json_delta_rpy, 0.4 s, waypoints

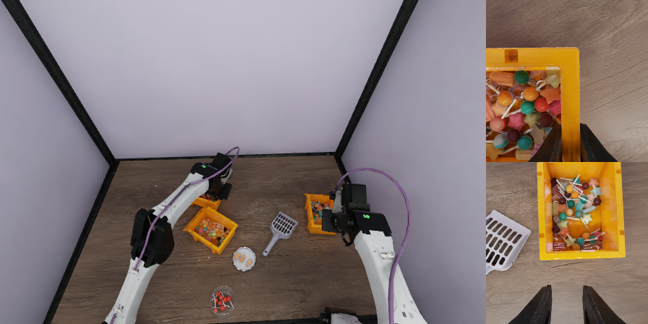R 289 -352 177, 48 -8 -88, -16 -99 0, 22. L 484 22 68, 31 -13 -94, -40 -92 -1, 10. Camera -55 -30 873, 66 -5 -75, -5 -100 1

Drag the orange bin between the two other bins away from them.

{"right": {"position": {"x": -0.1, "y": -0.2, "z": 0.2}, "grip": 0.24}, "left": {"position": {"x": 26.9, "y": 56.3, "z": 5.4}, "rotation": {"roll": -0.5, "pitch": -0.4, "yaw": -3.1}, "grip": 0.00}}
